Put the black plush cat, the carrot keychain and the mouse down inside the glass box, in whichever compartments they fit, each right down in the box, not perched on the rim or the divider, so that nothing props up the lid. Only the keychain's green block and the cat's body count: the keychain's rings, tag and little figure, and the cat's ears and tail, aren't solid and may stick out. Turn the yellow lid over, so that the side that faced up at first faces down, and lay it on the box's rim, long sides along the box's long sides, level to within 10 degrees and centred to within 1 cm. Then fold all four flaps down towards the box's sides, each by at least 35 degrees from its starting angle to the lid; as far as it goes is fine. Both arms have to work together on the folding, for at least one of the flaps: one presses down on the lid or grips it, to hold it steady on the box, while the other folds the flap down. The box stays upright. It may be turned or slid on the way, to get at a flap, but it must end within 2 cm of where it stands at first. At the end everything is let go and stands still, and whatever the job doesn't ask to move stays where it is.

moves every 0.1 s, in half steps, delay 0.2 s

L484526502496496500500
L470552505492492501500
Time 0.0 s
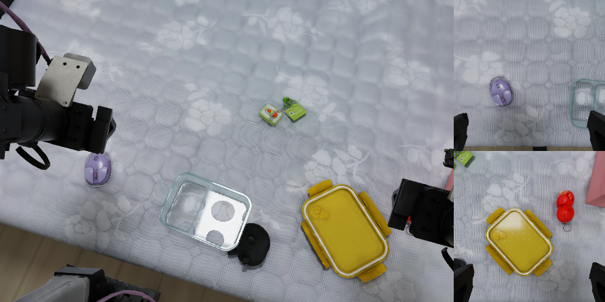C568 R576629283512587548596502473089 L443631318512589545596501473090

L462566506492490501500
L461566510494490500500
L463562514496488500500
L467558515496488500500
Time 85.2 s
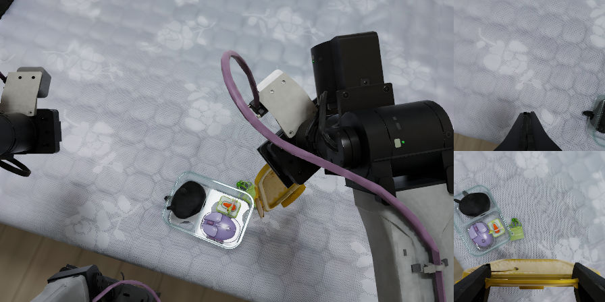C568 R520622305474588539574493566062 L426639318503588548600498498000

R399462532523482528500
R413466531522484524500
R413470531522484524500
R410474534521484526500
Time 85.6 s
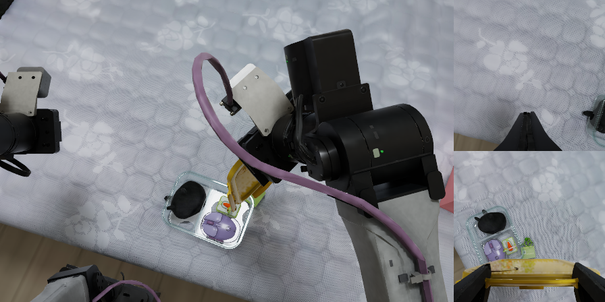C568 R509618305463583541569496572062 L426639318503588548600498498000

R395476533521482528500
R411478529518484525500
R409482530518484525500
R405486532518484525500
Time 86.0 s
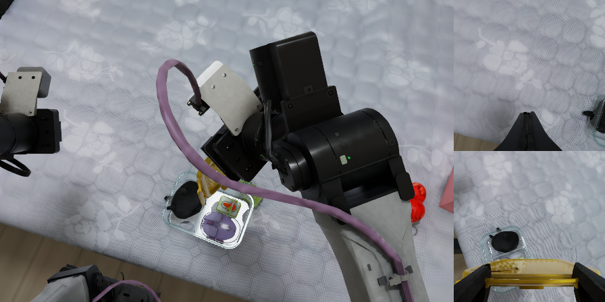C568 R497616306453578542563497577062 L426639318503588548600498498000

R390492531518480525500
R404488530517484523500
R406494535515484524500
R401506537515484522500
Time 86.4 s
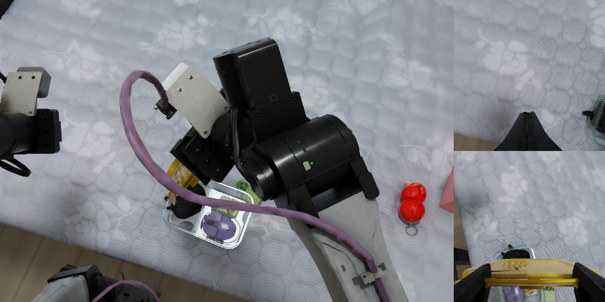C568 R487615305445573541558499582062 L426639318503588548600498498000

R390516537513482523500
R403514532512484521500
R408518533512486521500
R408522533512486521500
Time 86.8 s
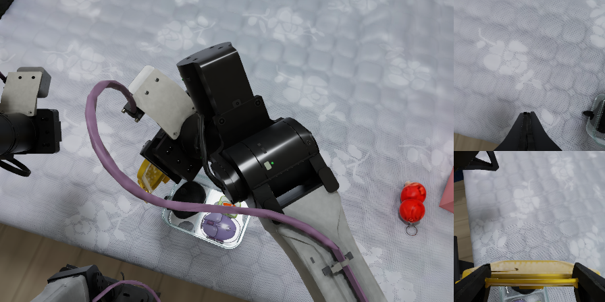C568 R474617306436567538550500586062 L426639318503588548600498498000

R396530531512484521500
R410526528510486520500
R431538526509486518500
R450542525508488516500
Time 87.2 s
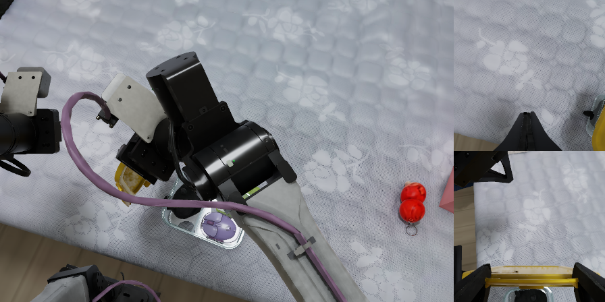C568 R463622307431564534545501590062 L426639318503588548600498498000

R455546523510490515500
R459534522510490515500
R463524520511490513500
R467514519511492513500
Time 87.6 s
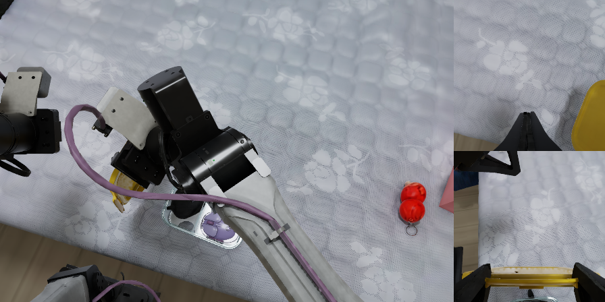C568 R459632308428563530541504591062 L426639318503588548600498498000

R468516518511492511500
R472522517508492510500
R473520514507494508500
R474520516507494508500
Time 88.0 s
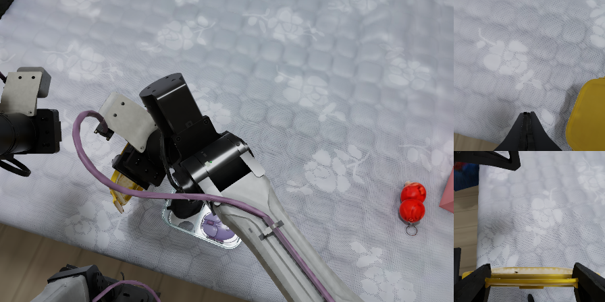C568 R458635308427562529540504592062 L426639318503588548600498498000

R476522515507494508500
R476522515507494508500
R476516515507494508500
R476508515509494507500
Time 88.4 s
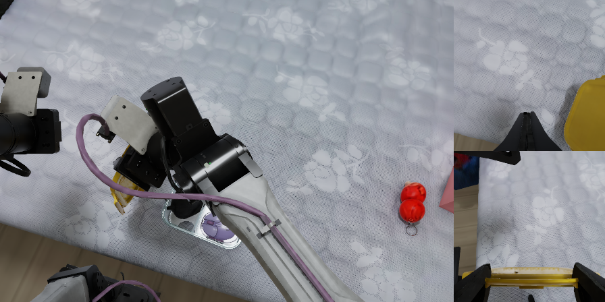C568 R458637308427562529540505592062 L426639318503588548600498498000

R476504515509494507500
R476506515509494507500
R476506515507494508500
R476504515507494508500
R476506515507494508500
R476504515509494507500
R478502515509494507500
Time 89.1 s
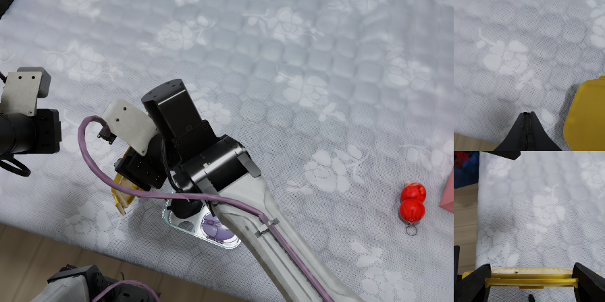C568 R457639308427562528540505592062 L426639318503588548600498498000

R478502515509494507500
R478502515509494507500
R478502515507494508500
R478502515507494508500
R496500506507494508500
R516498498507496508500
R536498488507496508500
R552484485512496510500
R560472484516494513500
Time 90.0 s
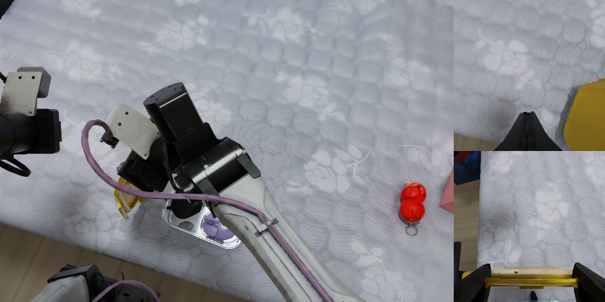C568 R458641307427563526539506592062 L426639318503588548600498498000

R559474480516494513500
R558486478515492511500
R557498476512492510500
R557510476512490510500
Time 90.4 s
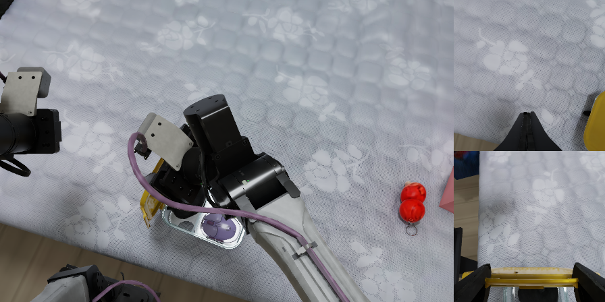C568 R471641302428563527540506591062 L426639318503588548600498498000

R557520476512492508500
R539518485511492507509
R539526485510494505500
R546534485510494505500
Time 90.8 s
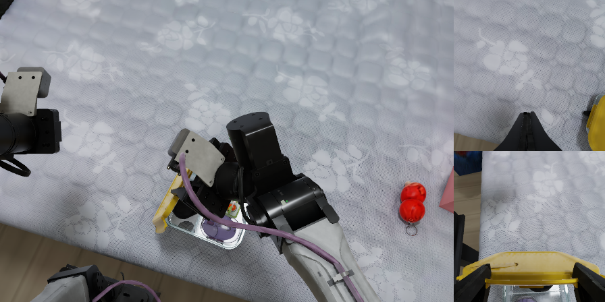C568 R482644297426561528539506592063 L426639318503588548600498498000

R540530487508494505500
R534528489510494505500 L523518493501506497500
R531528491511492507500 L546536485502512495500
R536536487510494505500 L559544482504516494500
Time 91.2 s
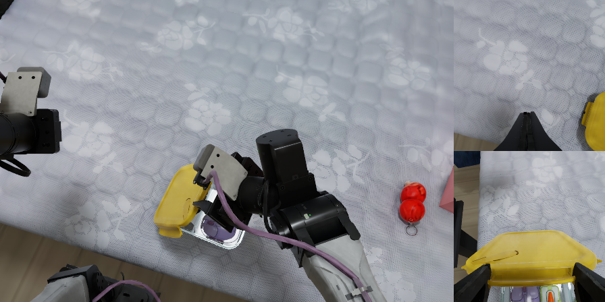C568 R491650294426562528540506592063 L426639318503588548600497498000

R536544488508494505500 L565540486508520493500
R531548491510494505500 L563542491511522489500
R527548492510492505500 L558544495511524489500
R527554492512492504500 L560546494512526487500
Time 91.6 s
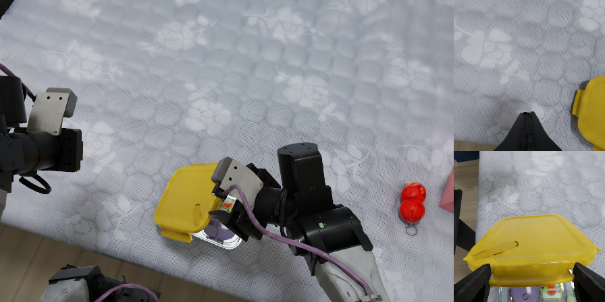C568 R497656291426561527539507592063 L435648314510588546599495489000

R526556495513492506500 L563546498515530488500
R522552496513494506500 L559540499515530488500
R520552497512494504500 L559540499515532488500
R517550500514494503500 L558540502515532488500
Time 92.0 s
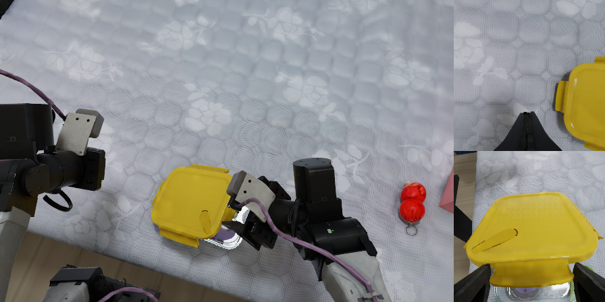C568 R503665288425561527539508592063 L443659310520587545597489478000

R517552500512494504500 L559540499514532491500
R510542503510494505500 L546522504512524493500
R506536504510494503500 L539514507514518492500
R504528505512494504500 L534510506512514493500
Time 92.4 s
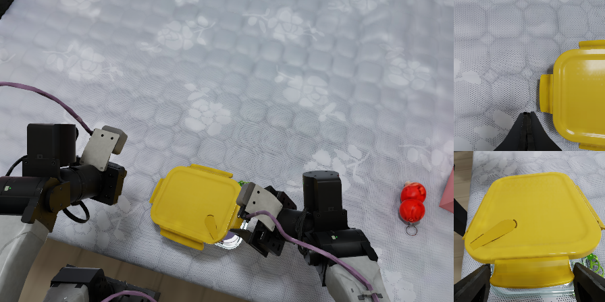C568 R507673287425560527539507592063 L451668307530585542592485464000

R506528504510496505500 L535516502511514494500
R505528502508496503500 L533512503509512495500
R503524503508496503500 L527508505509510495500
R501520504508496503500 L523504504509508495500
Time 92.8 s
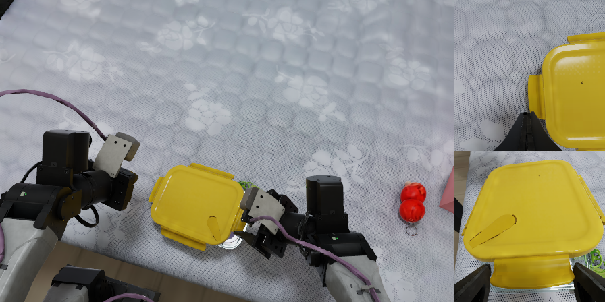C568 R508677286425560528538505592063 L455672306535584542589484457000

R501520502506496504500 L520504503507506495500
R501520502506496504500 L522504502507506495500
R501522502506496504500 L522504502507506495500
R500520500506496504500 L518502502505504496500
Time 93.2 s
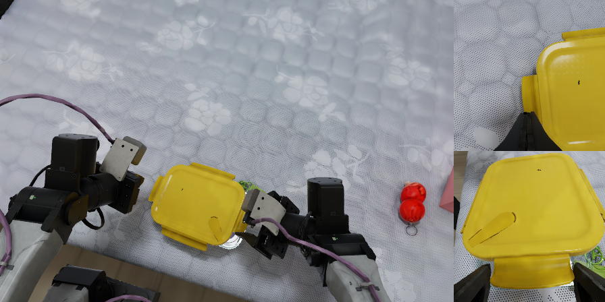C568 R509679286425560528538505592063 L457675306537583542587484454000

R500516500506496504500 L514498503505502496500
R498512501506496504500 L510494505505502496500
R496510501504496505500 L508494503
R496510501504496505500 L508494503
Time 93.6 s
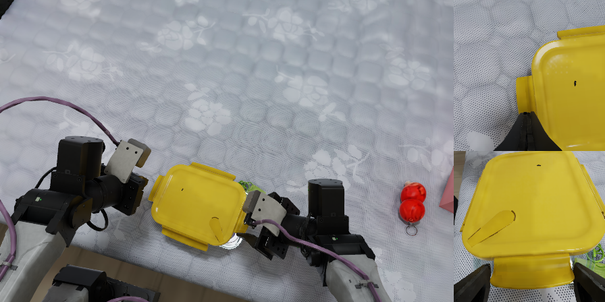C568 R510680286425560528538504592063 L459676306538582542587484453000

R496508501504496505500 L507496502
R496508501504496505500 L507496502
R496508501504496505500 L507496502
R496508501504496505500 L508494503
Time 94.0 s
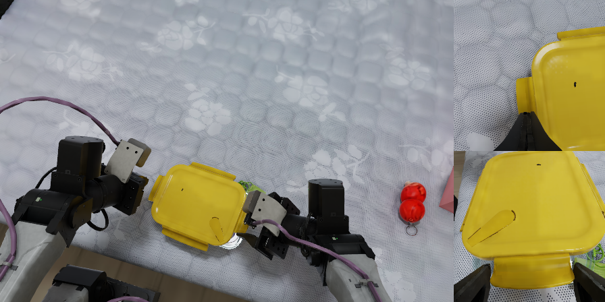C568 R510681286425560528538504592063 L459676306539582542587484453000

R496508501504496505500 L508494503
R496506501504496505500 L507494502
R496506500504498505500 L506496500
R497502499 L506496500
L506496500
L506496500
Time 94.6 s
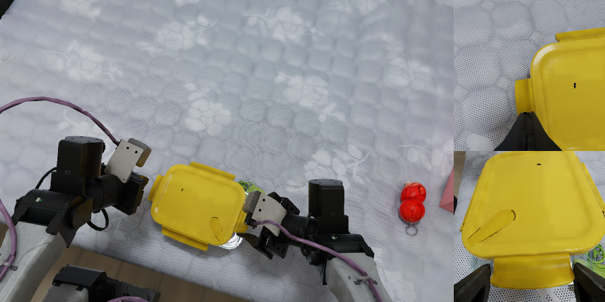C568 R510681287424559528537504593063 L459676306539582543586484452000

L506498500
L506498500
L504498500
hold
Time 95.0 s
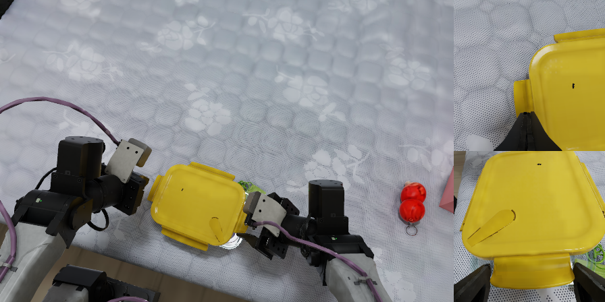C568 R509682286424559528537503593063 L460676306539581543586484452000

hold
hold
hold
hold
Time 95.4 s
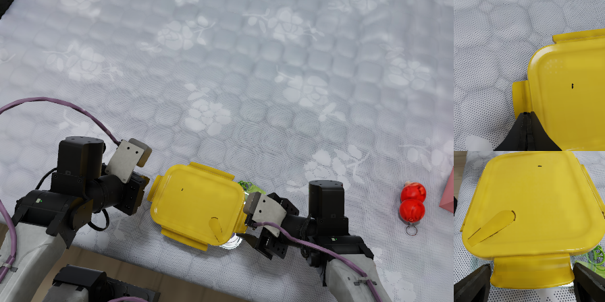C568 R509681286424558528537503593063 L460676306540581543586484452000

R509506496
R519510493
R526516490
R529520485
R523524483
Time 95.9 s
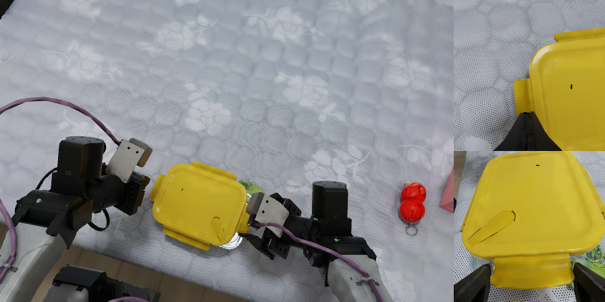C568 R511682287423557530537502593063 L460675306540581543586483452000

R522526483
R518528485496498495500
R516530485496498495500
R510524488
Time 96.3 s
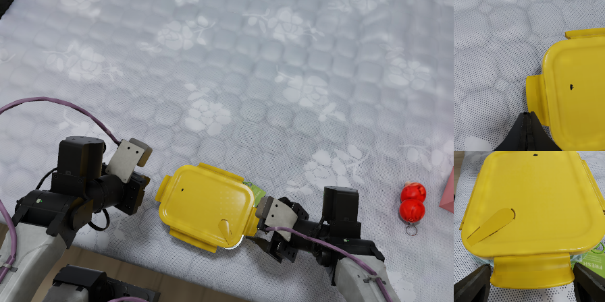C568 R515684285423556530538503593063 L460675306540581543586483452000

R507524491
R504524494
R502526495
R502526495
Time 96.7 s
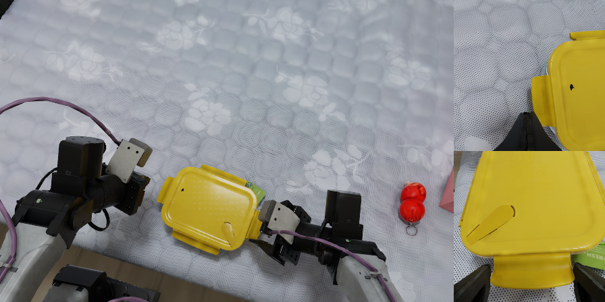C568 R516687284423557529537503593063 L460675306540581543586483452000

R502530495
R505532496498500494500
R507530495497500493500
R507526495496500491500
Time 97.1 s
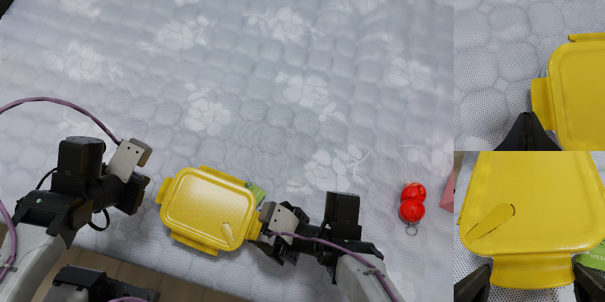C568 R516688284421555529536503593063 L460675306540581543586483452000

R507520497496500491500
R507520497496502491500
R507518497496502491500
R507518497496502491500
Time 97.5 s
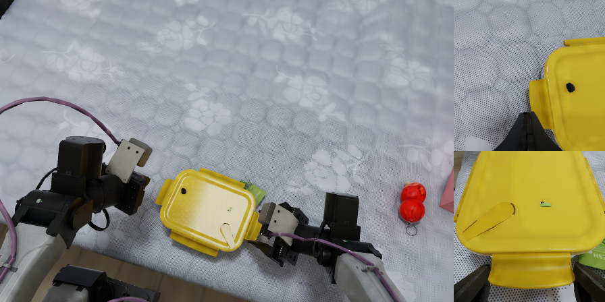C568 R516689284421554529536503593063 L460675306540581543586483452000

R507518497496502491500
R507518497496502491500
R507518497496502491500
R507518497496502491500
R507518497496502491500
R507518497496502491500
R507518497496502491500
R507516497495502493500
R507516497495502493500
R507514497495502493500
R505514496495502493500
R505512496493502494500
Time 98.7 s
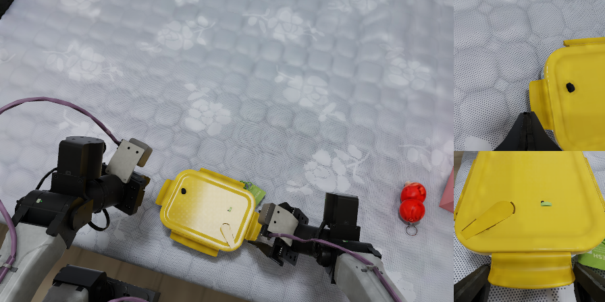C568 R516690284421554529535502594063 L460675306540581543586483452000

R505512496493502494500
R507512495493504494500
R507512495493504494500
R507512495493504494500
R507512495493504494500
R505512496493502494500
R505512496493502494500
R506510498494504496500
R508510499496504495500
R506510498496504495500
R506510498496502495500
R505510496494502496500
R505510496494502496500
R503508497494502496500
R503508497494502496500
R506508498494502496500
R506508498494502496500
R504508499495502498500
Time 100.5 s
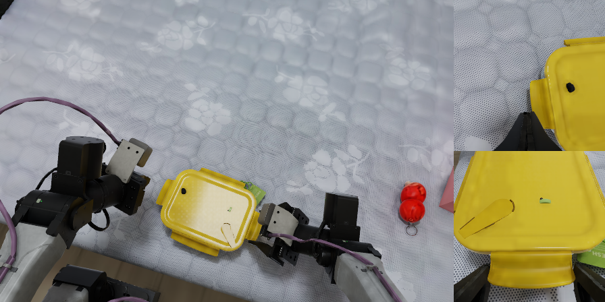C568 R516690284422555529536501593063 L460675306540581543586483452000

R503506497
R503506497
R503506497
R501506497
R501506497
R501504497
R501504497
R501504497
R501504497
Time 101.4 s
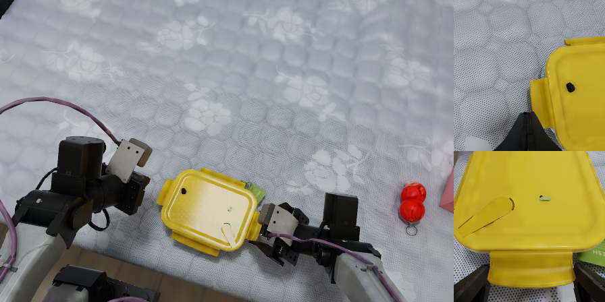C568 R516691284423556529536501593063 L460675306540581543586483452000

R501502497497500499500 L515524494
R500498500500500500500 L531550486
L529554487
L511548500503492501500
L496536519506488500500
L491542522507490502500
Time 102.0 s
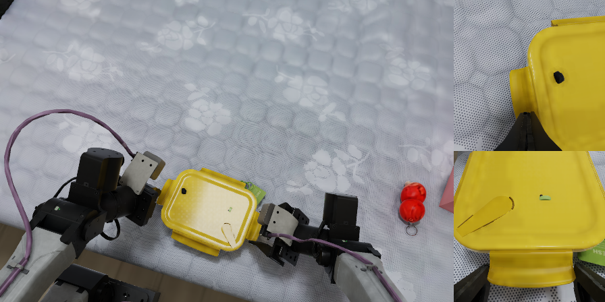C568 R516691284423557529536501593063 L465683301542582539584482448000

L492548518505492502500
L492542518505494502500
L494534517507494502500
L494520517507496502500
